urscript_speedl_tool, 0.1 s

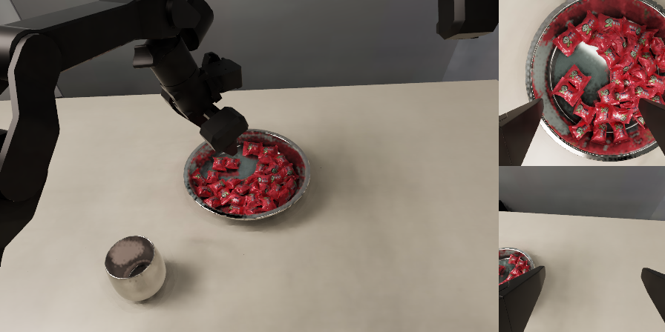R 262 154 381, -8 63 77, 99 1 10, 86. L -64 366 445, 30 94 14, 57 -6 -82, 86. Camera 464, -2 70 71, 100 3 0

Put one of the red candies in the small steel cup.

speedl(in_tool([0.000, 0.000, 0.000, 0.00, 0.00, 0.00]), a=5) # right
rq_move(0) # right
speedl(in_tool([-0.015, -0.051, 0.020, -0.17, 0.24, 0.65]), a=5) # left
rq_move(0) # left
